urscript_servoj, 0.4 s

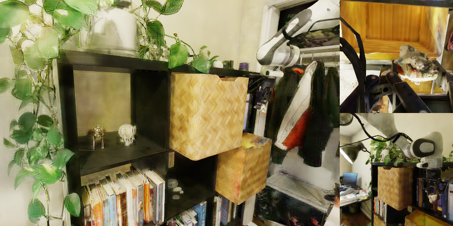R joints -15 2 -16 -121 4 129 146, 501 -282 523, 10 0 -99, 1 -100 0, 51. Camera 78 695 646, 77 -61 -18, -61 -79 3
servoj([-0.2592, 0.0417, -0.2734, -2.1110, 0.0772, 2.2484, 2.5472])
rq_move(107)

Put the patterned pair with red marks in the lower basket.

servoj([-0.2645, 0.1383, -0.2707, -2.1717, 0.1340, 2.4187, 2.5071])
rq_move(223)
